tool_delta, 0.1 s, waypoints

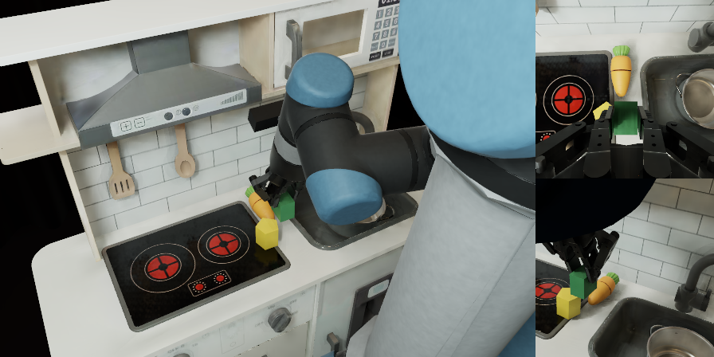R 26 536 621, -13 93 36, 90 -4 42, 25. Camera 641, 0 63 78, 100 0 0

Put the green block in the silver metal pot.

R510610541491498524475
